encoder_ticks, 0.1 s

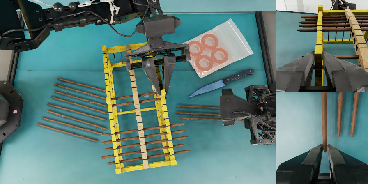R joints 9 -23 64 1 49 9, -23 -303 57, 0 1 -100, 100 -4 0, 5. L joints 25 41 -23 -68 99 114, 24 -50 190, -94 -15 -31, -16 99 -2, 9. Camera -135 6 694, 29 1 -96, 0 -100 -1
2147,1788,2776,2060,2603,2147,5,2328,2516,1787,1272,3169,3341,9

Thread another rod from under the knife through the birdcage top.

2110,1702,2657,2044,2812,2056,0,2326,2522,1790,1289,3160,3347,0
